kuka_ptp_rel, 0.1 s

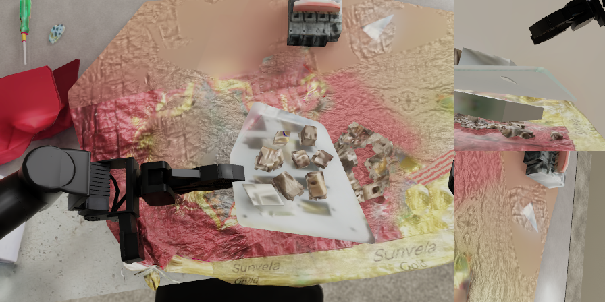R joints 22 -9 -30 -153 9 68 53, 369 -338 172, 78 21 -59, 26 -97 0, 103. L joints -20 51 -57 -87 -61 -42 36, 310 31 82, 21 -98 2, -14 -5 -99, 9. Camera 164 14 846, 24 5 -97, 10 -99 -2

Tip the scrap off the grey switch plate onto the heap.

L: PTP_REL {A1 -1.95, A2 -1.41, A3 -0.96, A4 1.01, A5 0.46, A6 -2.13, A7 -2.03}
L: GRIP(0.0)
